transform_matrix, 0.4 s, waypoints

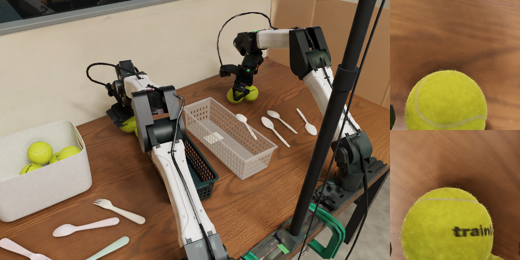R 538 -357 52, 28 6 -96, 66 -74 15, 92. L 627 84 62, 57 -12 -81, 5 -98 18, 91. Camera -193 437 655, 63 -49 -60, -61 -79 1
right matrix: 0.699 0.659 0.279 0.538 0.672 -0.738 0.059 -0.357 0.245 0.146 -0.958 0.052; gripper: 0.092
left matrix: 0.819 0.050 0.572 0.627 0.141 -0.983 -0.117 0.084 0.557 0.177 -0.812 0.062; gripper: 0.091

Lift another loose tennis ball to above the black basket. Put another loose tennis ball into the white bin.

right matrix: 0.695 0.665 0.273 0.540 0.678 -0.733 0.061 -0.352 0.240 0.143 -0.960 0.033
left matrix: 0.841 0.048 0.539 0.634 0.126 -0.986 -0.110 0.084 0.526 0.161 -0.835 0.037; gripper: 0.092
